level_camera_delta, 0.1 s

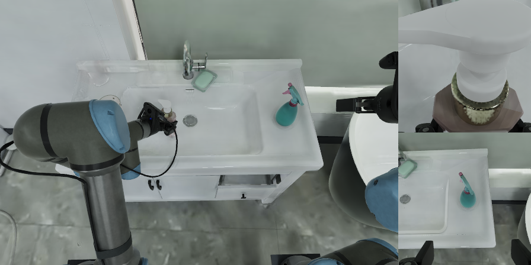R 380 541 351, -2 86 51, 100 2 2, 87. L -115 999 582, 49 62 61, 78 0 -63, 68. Camera 972, 1 89 46, 100 -1 0

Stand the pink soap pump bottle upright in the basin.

R500500500500500500501 L500499500501500500520
